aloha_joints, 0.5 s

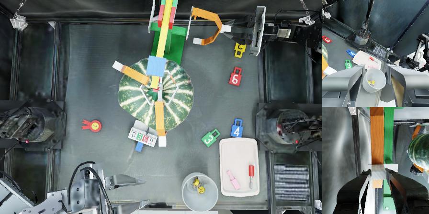R joints -83 5 42 92 68 44, 321 -220 179, 16 96 -25, -99 16 -1, 22. L joints -37 -13 16 -116 -47 80, -149 37 364, 10 -93 -35, -87 -25 43, 34. Camera 0 -2 853, 9 0 -100, 1 -100 0
[-0.640, -0.226, 0.273, -2.028, -0.818, 1.401, 0.54, -1.441, 0.093, 0.727, 1.614, 1.193, 0.761, 0.35]

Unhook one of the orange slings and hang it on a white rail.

[-0.640, -0.226, 0.273, -2.028, -0.818, 1.401, 0.55, -1.408, 0.112, 0.724, 1.642, 1.169, 0.755, 0.17]
